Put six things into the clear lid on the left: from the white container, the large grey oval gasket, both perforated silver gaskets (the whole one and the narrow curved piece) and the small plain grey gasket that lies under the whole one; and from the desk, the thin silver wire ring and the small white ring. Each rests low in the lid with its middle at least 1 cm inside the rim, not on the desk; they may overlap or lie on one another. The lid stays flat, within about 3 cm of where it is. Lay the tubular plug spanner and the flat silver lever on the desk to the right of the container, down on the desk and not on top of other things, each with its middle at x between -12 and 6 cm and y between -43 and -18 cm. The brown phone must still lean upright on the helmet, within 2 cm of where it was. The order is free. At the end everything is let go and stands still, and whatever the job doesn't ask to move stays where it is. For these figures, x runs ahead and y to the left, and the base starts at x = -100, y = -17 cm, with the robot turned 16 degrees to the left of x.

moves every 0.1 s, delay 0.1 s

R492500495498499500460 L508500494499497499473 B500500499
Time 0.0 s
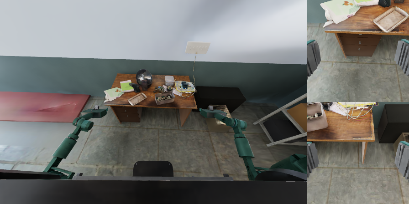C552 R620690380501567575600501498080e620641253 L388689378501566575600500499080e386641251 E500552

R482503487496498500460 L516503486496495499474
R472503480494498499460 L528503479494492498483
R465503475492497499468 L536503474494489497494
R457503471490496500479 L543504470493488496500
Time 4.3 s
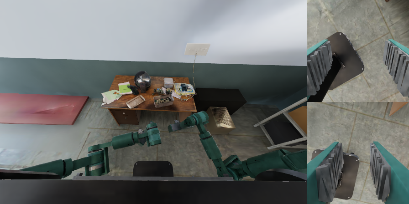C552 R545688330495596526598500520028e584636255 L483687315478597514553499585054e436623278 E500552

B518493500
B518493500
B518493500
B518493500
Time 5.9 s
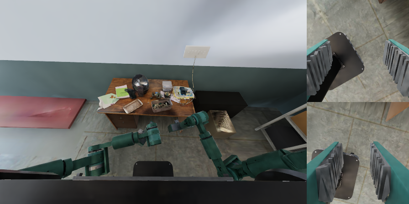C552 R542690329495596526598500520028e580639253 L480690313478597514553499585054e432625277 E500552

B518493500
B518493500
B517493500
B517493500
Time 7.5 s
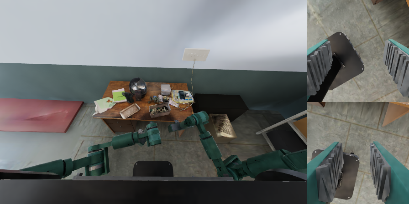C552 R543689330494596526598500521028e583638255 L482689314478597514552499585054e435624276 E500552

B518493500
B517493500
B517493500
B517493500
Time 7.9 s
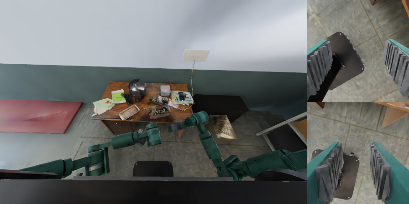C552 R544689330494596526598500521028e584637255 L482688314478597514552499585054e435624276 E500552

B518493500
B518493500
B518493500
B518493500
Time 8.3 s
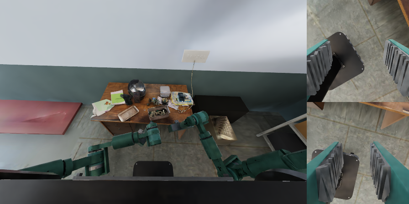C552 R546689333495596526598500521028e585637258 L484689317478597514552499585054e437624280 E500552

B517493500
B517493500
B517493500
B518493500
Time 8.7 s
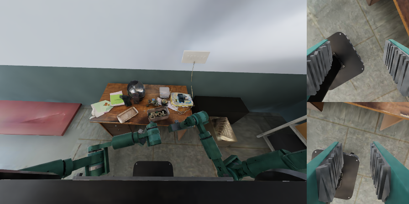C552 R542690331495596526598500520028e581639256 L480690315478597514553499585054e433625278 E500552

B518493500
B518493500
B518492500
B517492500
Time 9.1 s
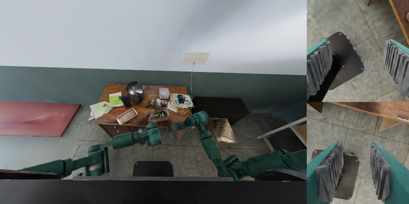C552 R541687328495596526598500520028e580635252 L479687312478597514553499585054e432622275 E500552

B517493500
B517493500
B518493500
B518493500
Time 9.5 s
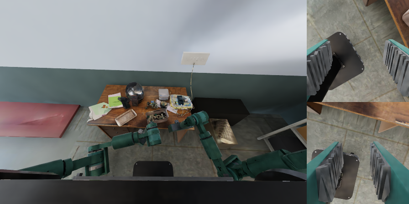C552 R539690330494596526598500521028e579638255 L477690313478597514552499585054e430625276 E500552

B518493500
B518493500
B518493500
B517493500
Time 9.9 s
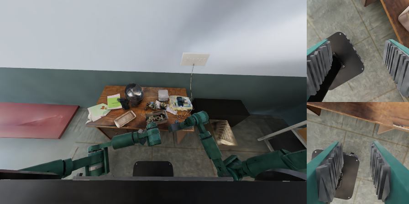C552 R545688327495596526598500520028e584636251 L483687311478597514553499585054e436622274 E500552

B517493500
B517493500
B518493500
B518493500
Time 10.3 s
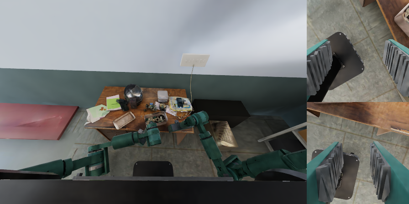C552 R542690329495596526598500520028e581638254 L480690313478597514553499585054e433625276 E500552

B518493500
B518493500
B517493500
B517493500
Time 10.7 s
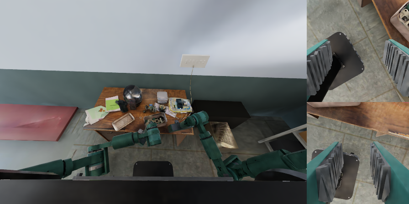C552 R541690331495596526598500520028e580638256 L479689316478597514553499585054e432625278 E500552

B517493500
B518493500
B518493500
B518493500
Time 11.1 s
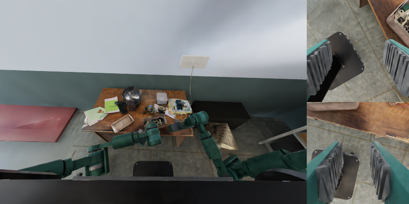C552 R544691329494596526598500521028e583639253 L482690312478597514552499585054e435625275 E500552

B518493500
B517493500
B517493500
B517493500
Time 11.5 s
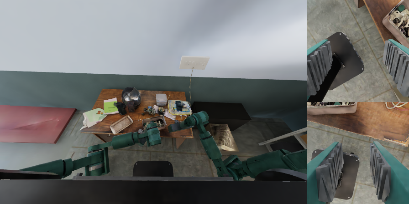C553 R539692331495596526598500521028e579640255 L478692315478597514552499585054e431627277 E500552

B518493500
B518493500
B518493500
B518493500
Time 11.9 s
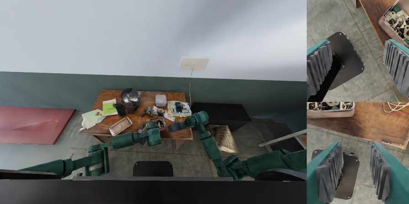C553 R542689328494596526598500521028e582638252 L481689311478597514552499585054e434624274 E500552

B518493500
B518493500
B517493500
B517493500
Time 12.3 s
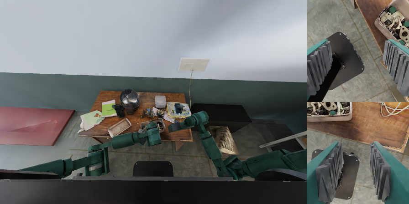C552 R547691324495596526598500520028e586639248 L485690308478597514553499585054e438626270 E500552

B517493500
B518493500
B518493500
B518492500
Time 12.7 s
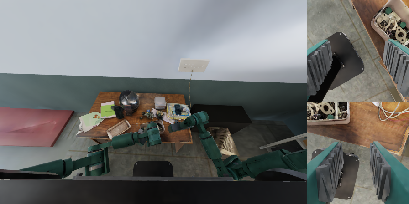C552 R546688325495596526598500520028e585637250 L484688310478597514553499585054e437623272 E500552

B518492500
B517493500
B517493500
B517493500
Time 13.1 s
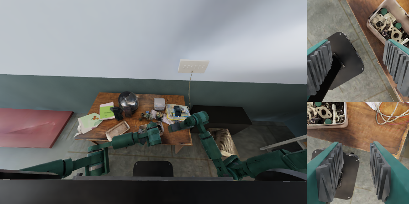C552 R545689330494596526598500521028e584638255 L483689313478597514552499585054e436624276 E500552

B518493500
B518493500
B518493500
B518493499
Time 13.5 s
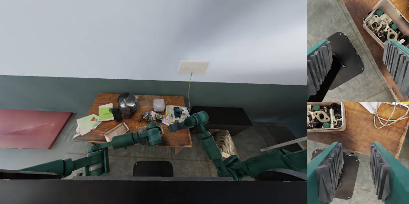C552 R544689327495596526598500521028e583637252 L482689311478597514552499585054e435624274 E500552

B517493500
B517493500
B517493500
B518493500
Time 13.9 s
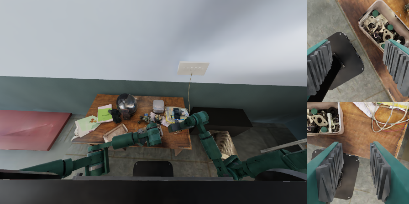C552 R542693332495596526598500521028e581642256 L480693315478597514552499585054e433628278 E500552

B518493500
B518493500
B518493500
B517493500
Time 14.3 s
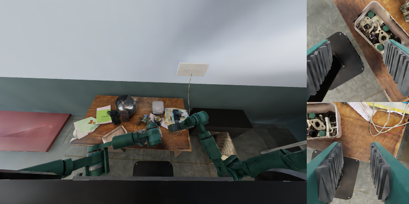C552 R540690331495596526598500520028e580638256 L479690315478597514553499585054e431625278 E500552

B517493500
B517493500
B518493500
B518493500
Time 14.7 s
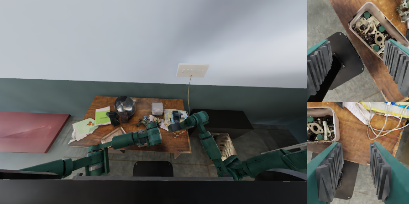C552 R544691326494596526598500521028e584639251 L482690310478597514552499586054e435625272 E500552

B518493500
B518493500
B518493500
B517493500
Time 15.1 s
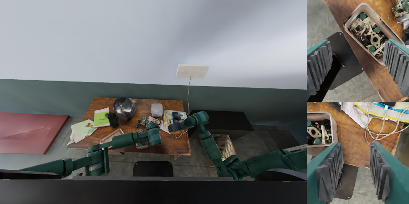C552 R546691330495596526598500520028e585639254 L484691314478597514552499585054e437626276 E500552

B517493500
B517493500
B518493500
B518493500
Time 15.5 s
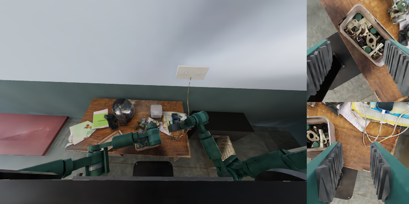C552 R545689330494596526598500521028e585637255 L483689314478597514552499585054e436624277 E500552

B518493500
B518493500
B517493500
B517493500
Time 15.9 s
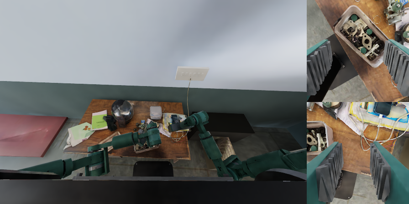C552 R542690330495596526598500520028e581638255 L480690314478597514553499585054e433625277 E500552

B517493500
B518493500
B518493500
B518493500
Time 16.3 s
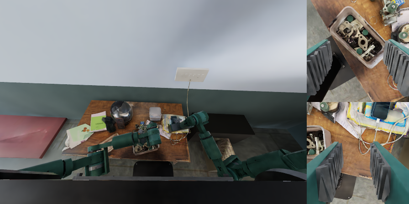C552 R543691326494596526598500521028e583639251 L482691310478597514552499586054e435626272 E500552

B518493500
B517493500
B517493500
B517492500
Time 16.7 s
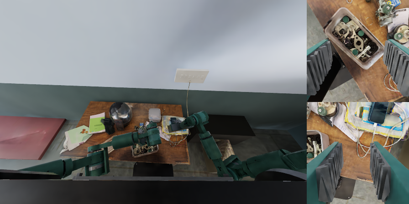C552 R545688330494596526598500522028e585637255 L483688313478597514551499586054e437623275 E500552

B513494500
B509496500
hold
hold
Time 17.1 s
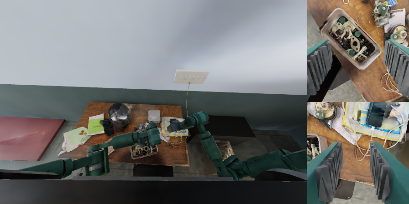C553 R545691329495596526598500520028e585639253 L483690313478597514552499585054e436626276 E500552

hold
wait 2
R500507500e500507500 L500507500e499507500
R500514500e500514500 L500514500e499514500
R500517500e500518500 L500517500e500518500
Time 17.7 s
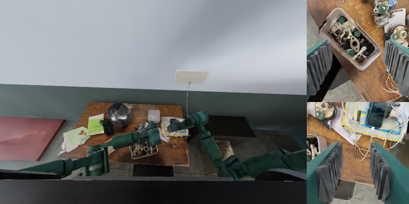C552 R545690331494596526598500521028e585638256 L483689314478597514552499586054e436624276 E500552

R500517500e500518500 L500517500e500518500
R500518500e500517500 L500518500e500518500
R500518500e500517500 L500518500e500517500
R500517500e500517500 L500517500e500518500
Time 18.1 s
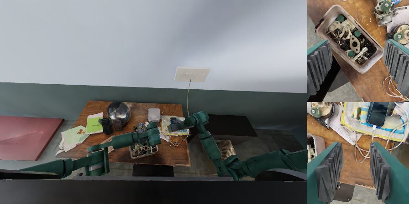C552 R543691328495596526598500520028e582640253 L481691312478597514553499585054e434626275 E500552

R500517500e500517500 L500517500e500518500
R500518500e500517500 L501518500e500518500
R500518500e500517500 L500518500e500518500
R500517500e500517500 L500517500e499518500
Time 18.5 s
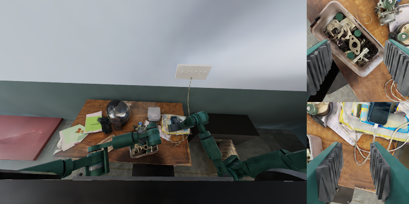C552 R544694329494596526598500521028e583642254 L482694312478597514552500585054e435629275 E500552

R500517500e500517500 L500517500e499518500
R500518500e500518500 L500518500e499518500
R500518500e500518500 L500518500e499518500
R500517500e500517500 L500517500e500518500
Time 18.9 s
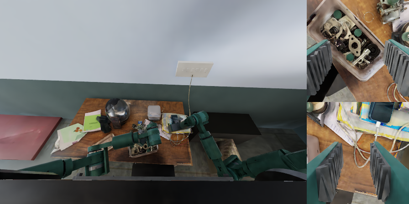C552 R542691327495596526598500520028e581639251 L480691311478597514553500585054e433626274 E500552

R500517500e500517500 L500517500e500517499
R500518500e500517500 L500518500e499518500
R500518500e500518500 L500518500e499518500
R500517500e500518500 L500517500e499518500
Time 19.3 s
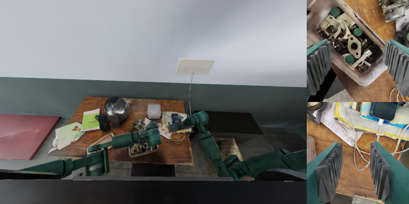C552 R544691329495596526598500521028e583639254 L482691313478597514552500585054e435626276 E500552

R500517500e500517500 L500517500e500518500
R501518500e500517500 L500518501e500518499
R501518500e501517500 L500518500e500518500
R500517500e500517501 L500517500e499518500
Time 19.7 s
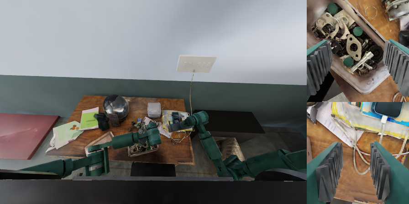C552 R541688329494596526598500521028e581636254 L480688312478597514552499586054e433622275 E500552

R500511500e500511501 L500511500e499512500
R500506500e500505500 L500506500e499506500
R500503500e500503500 L500503500e500503500
R500502500e499504501 L500502500e500504500
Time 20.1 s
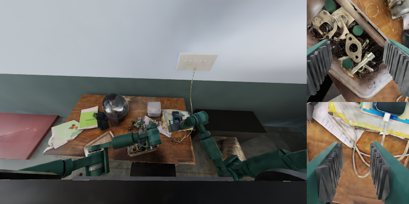C552 R543688331495596526598500520028e582636255 L481687314478597514553499585054e434622277 E500552

R500503500e499505501 L500503500e500505500
R500503500e499506501 L500503500e500506500
R500504500e499504500 L500504500e500505500
R500503500e499503500 L501502500e500503500
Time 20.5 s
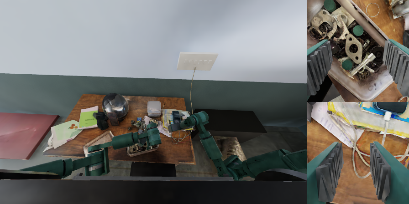C552 R543688330495596526598500520028e582636255 L481688314478597514552500585054e434622277 E500552

R500502500e499504501 L500502500e500504500
R500502500e499505501 L500503500e499505500
R500503500e499506501 L500503500e499506501
R500504500e500504500 L500503500e499505500
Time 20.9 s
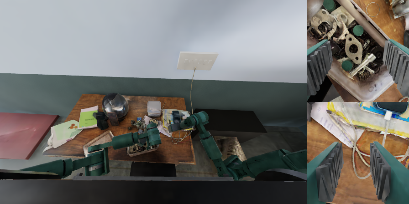C552 R543688330495596526598500520028e582636255 L481688314478597514552500585054e434622277 E500552

R500503500e500503500 L500502500e500504500
R500503500e500504500 L500503500e500505500
R501502500e499505501 L500503500e500505500
R500503500e500504500 L500503500e500504500
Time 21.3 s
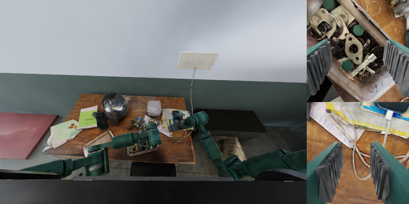C553 R545689329495596526598500520028e585637254 L483689313478597514552500585054e436624276 E500552

R500503500e500503500 L500502500e500503500
R500503500e499504500 L500503500e500504500
R500503500e499505500 L500503500e500505501
Re499505501 Le500505501
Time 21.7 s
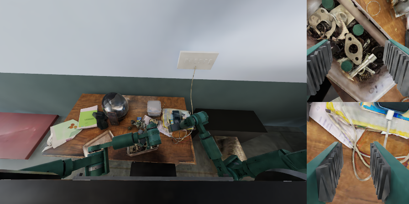C553 R545690329495596526598500521028e585637254 L483690313478597514552500585054e436624275 E500552

Re500502500 Le500503500
Re500500500 Le500500500
Re500500500 Le500500500
Re500500500 Le500500500
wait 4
L501508496
L501516492500501500500
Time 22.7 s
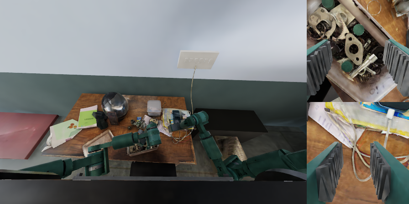C552 R543691329495596526598500520028e583639254 L481691312478597514552500585054e434626275 E500552

L501527492
L500536494500501499500e494503502
L500536497e495501506
L500534500
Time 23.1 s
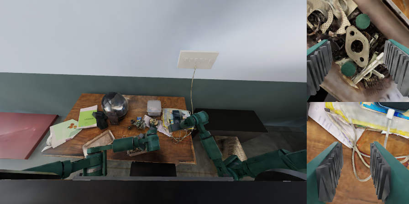C552 R543691329495596526598500520028e583639254 L482703309479597514554499584054e433627274 E500552

L500525501
L499517500
L500509499
L500502499e500498506
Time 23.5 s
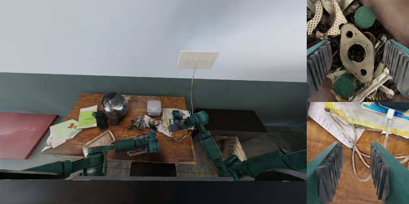C552 R543691329495596526598500520028e583639254 L481713310479597514554499584054e433627274 E500552

Le499498506
hold
hold
hold
